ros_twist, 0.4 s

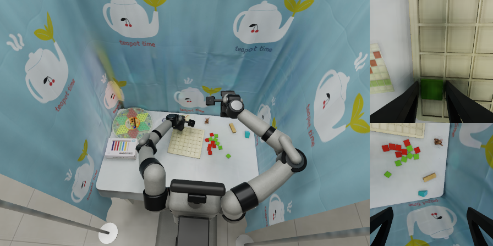R 474 -134 418, 31 0 -95, 95 2 31, 89. L 563 101 21, 8 -18 -98, -99 11 -10, 31. Camera -185 45 1314, 52 2 -85, 8 -100 2

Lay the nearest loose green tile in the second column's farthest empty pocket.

right_twist: {linear: {x: 0.000, y: 0.000, z: 0.000}, angular: {x: 0.00, y: 0.00, z: 0.00}}
right_gripper: {position: 0.089}
left_twist: {linear: {x: -0.004, y: 0.001, z: 0.059}, angular: {x: 0.00, y: 0.00, z: 0.00}}
left_gripper: {position: 0.038}
